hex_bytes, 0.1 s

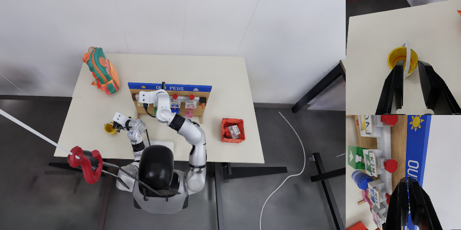R -58 741 496, -15 71 69, 1 -70 71, 0. L -306 950 433, -81 51 29, 33 -1 94, 17. Camera 1069, 1 89 46, 100 -1 0

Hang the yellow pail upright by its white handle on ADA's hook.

800800800800800800FFF7F980E7FA7F07F4801CAE
